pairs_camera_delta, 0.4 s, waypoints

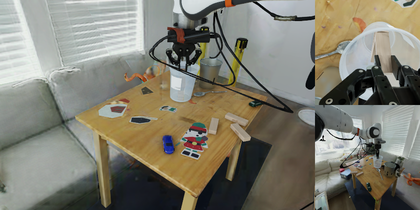R 99 -135 802, 2 82 57, -100 -2 6, 24. Camera 420, 0 -85 -52

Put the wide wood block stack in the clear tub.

position x=+4 y=+6 z=-3 rotation rx=+0.6 ry=+0.3 rz=+1.4 grip=-24
